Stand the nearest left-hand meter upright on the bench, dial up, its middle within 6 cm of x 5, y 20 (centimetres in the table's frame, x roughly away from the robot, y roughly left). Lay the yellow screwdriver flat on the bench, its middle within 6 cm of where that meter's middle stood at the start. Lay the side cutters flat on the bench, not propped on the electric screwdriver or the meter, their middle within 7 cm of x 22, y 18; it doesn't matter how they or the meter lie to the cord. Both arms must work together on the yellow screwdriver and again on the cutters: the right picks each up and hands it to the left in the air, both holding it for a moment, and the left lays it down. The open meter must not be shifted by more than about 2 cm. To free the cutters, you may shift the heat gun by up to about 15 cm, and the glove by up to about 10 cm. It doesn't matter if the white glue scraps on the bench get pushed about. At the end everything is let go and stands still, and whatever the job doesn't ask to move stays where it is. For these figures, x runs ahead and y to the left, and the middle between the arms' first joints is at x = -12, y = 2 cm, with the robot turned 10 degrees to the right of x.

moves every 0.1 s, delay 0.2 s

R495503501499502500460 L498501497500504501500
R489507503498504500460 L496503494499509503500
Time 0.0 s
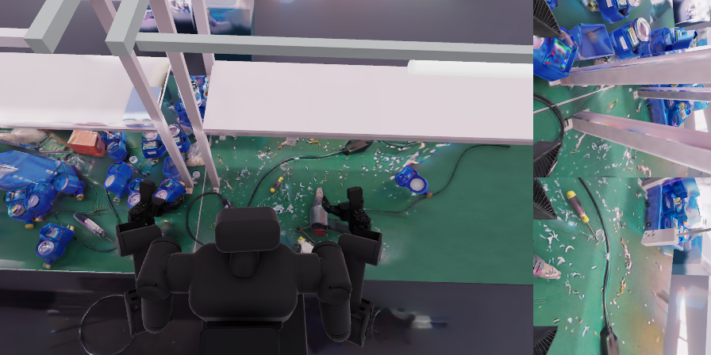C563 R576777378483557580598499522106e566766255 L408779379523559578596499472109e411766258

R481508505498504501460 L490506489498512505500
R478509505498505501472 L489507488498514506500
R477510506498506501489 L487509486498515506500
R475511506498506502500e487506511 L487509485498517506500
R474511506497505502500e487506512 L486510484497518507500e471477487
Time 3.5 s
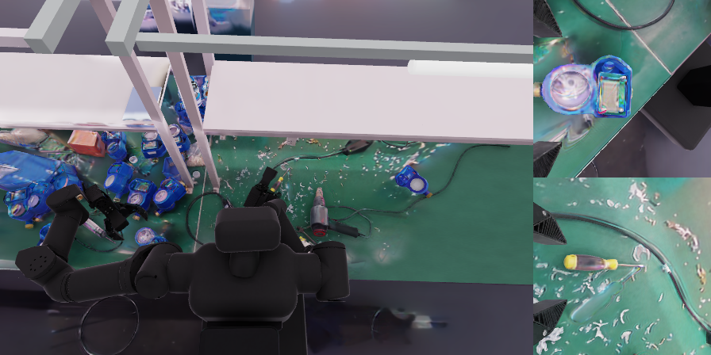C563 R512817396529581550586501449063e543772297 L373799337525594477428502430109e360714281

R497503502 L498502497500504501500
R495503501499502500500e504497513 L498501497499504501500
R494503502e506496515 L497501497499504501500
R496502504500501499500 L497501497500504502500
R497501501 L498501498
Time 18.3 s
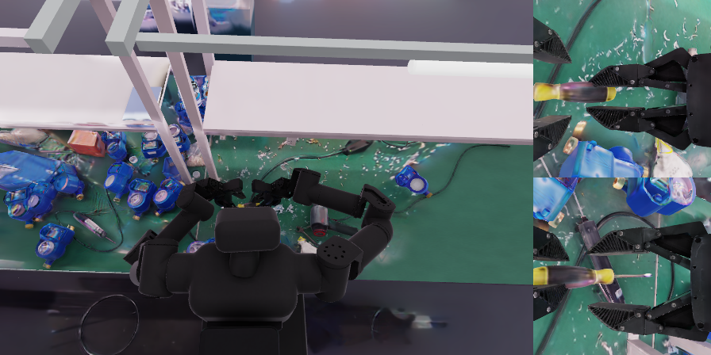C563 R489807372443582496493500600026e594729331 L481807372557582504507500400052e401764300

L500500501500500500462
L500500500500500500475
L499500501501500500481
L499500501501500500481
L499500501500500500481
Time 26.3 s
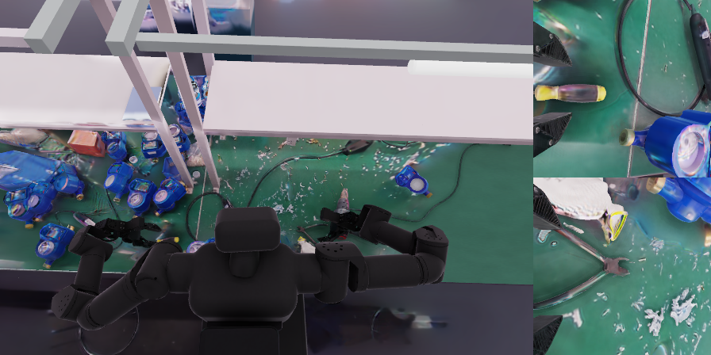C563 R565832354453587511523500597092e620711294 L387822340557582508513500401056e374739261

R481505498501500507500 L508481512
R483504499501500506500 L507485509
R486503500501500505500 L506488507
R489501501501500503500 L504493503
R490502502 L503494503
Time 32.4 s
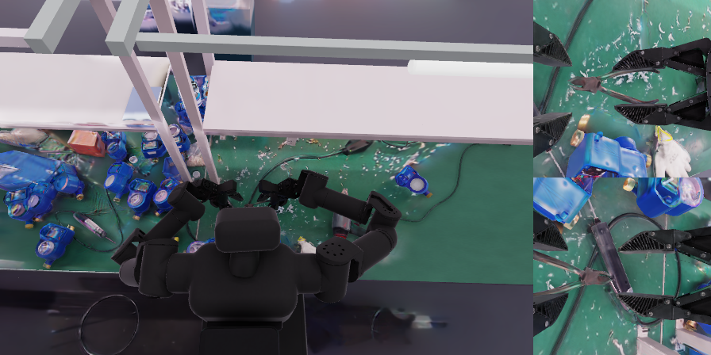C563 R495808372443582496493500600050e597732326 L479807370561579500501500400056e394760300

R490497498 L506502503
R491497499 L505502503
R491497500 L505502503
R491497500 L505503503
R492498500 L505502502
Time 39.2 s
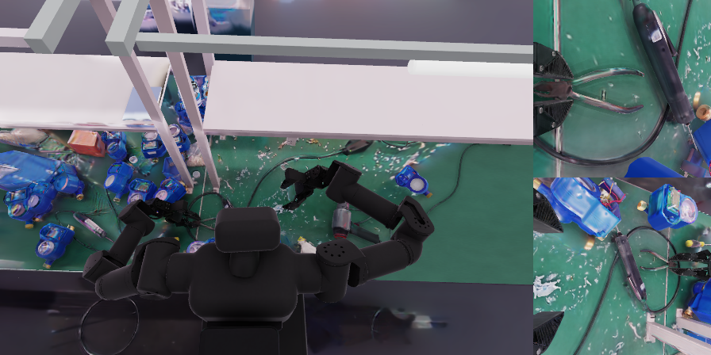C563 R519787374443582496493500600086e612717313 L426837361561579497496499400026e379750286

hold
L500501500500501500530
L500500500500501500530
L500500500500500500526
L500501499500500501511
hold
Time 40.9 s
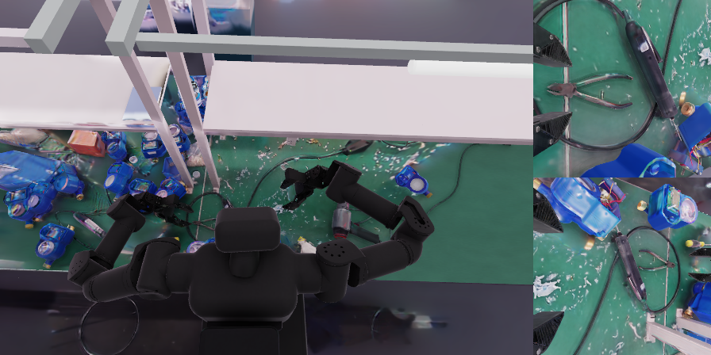C563 R520787374443582496493500600086e612717313 L419819361561579497496500400054e372741283

L496490499
L499497499
hold
hold
hold
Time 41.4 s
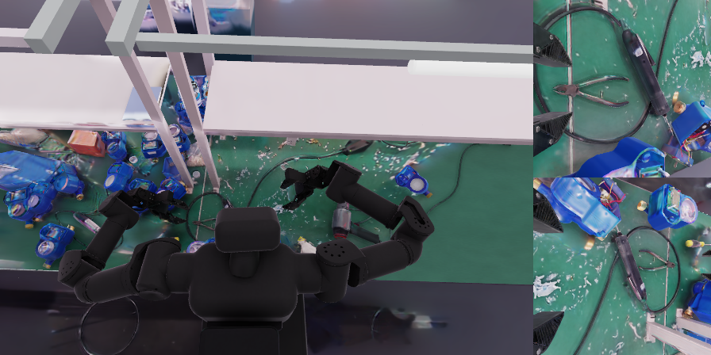C563 R520787374443582496493500600086e612717313 L417814362561579498496500400054e369737282

hold
hold
hold
hold
hold
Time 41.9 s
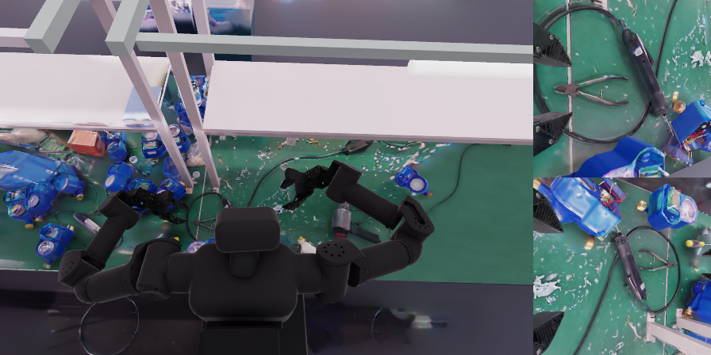C563 R520787374443582496493500600086e612717313 L417814361561579497496500400054e369737282

hold
hold
hold
hold
hold
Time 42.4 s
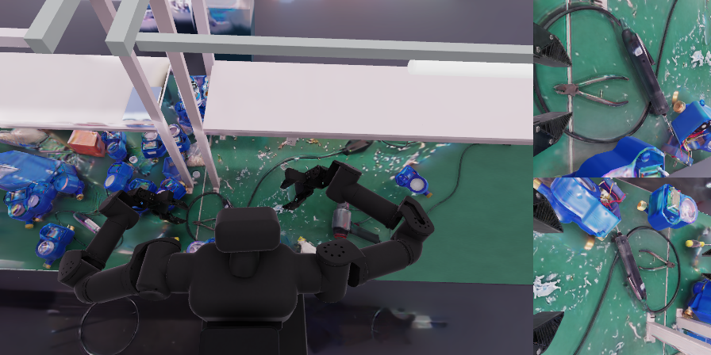C563 R520787374443582496493500600086e612717313 L417814361561579497496500400054e369737282

done
